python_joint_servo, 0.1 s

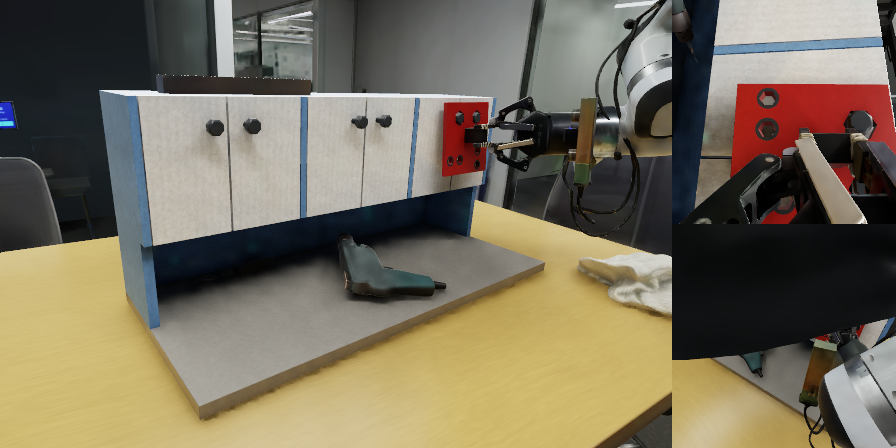R joints -26 19 -3 -121 99 103 -47, 651 -91 269, 70 71 -9, 10 2 99, 29. Camera 43 545 360, 83 -46 -31, -47 -88 3
arm.servo_j([-0.457, 0.324, -0.057, -2.118, 1.732, 1.802, -0.825])
arm.gripper.move(0.029)

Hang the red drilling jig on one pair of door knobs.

arm.servo_j([-0.462, 0.384, -0.049, -2.082, 1.774, 1.744, -0.892])
arm.gripper.move(0.000)
